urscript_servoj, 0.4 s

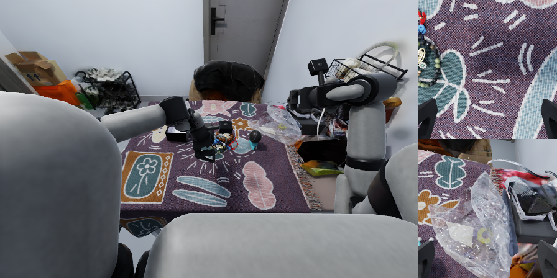R joints -7 24 19 -142 46 89 19, 551 -282 264, 82 -7 -57, 2 -99 16, 89. L joints -44 54 -55 -130 12 52 -52, 425 50 117, 1 -40 -91, -100 -3 0, 89. Torso joints 558. Base. Camera 65 58 550, 70 1 -72, 1 -100 0
servoj([-0.1303, 0.4256, 0.3395, -2.4698, 0.8052, 1.5556, 0.3370]) # right
rq_move(2) # right
servoj([-0.7631, 0.9448, -0.9530, -2.2648, 0.2065, 0.9141, -0.9007]) # left
rq_move(2) # left
set_torso([0.558])
set_base([0.000, 0.000, 0.0000])

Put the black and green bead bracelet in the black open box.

set_base([0.020, -0.005, 0.0000])
